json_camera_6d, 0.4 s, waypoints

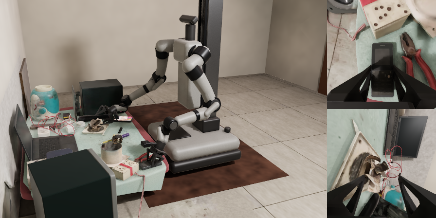R -438 70 2132, -74 54 -39, -30 -79 -53, 82. L -70 294 1693, -45 89 5, -50 -30 81, 50. Base. Camera 873, 0 -94 -34
{"right": {"position": [-0.438, 0.070, 2.132], "rotation": [0.599, 0.278, -0.751, -0.298, -0.794, -0.531], "gripper": 0.082}, "left": {"position": [-0.070, 0.294, 1.693], "rotation": [-0.737, -0.344, -0.582, -0.502, -0.299, 0.812], "gripper": 0.050}, "base": [0.000, 0.000, 0.000]}

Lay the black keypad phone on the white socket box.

{"right": {"position": [-0.438, 0.070, 2.132], "rotation": [0.601, 0.280, -0.749, -0.294, -0.793, -0.533], "gripper": 0.084}, "left": {"position": [-0.070, 0.294, 1.691], "rotation": [-0.738, -0.345, -0.580, -0.502, -0.294, 0.814], "gripper": 0.009}, "base": [0.000, 0.000, 0.000]}
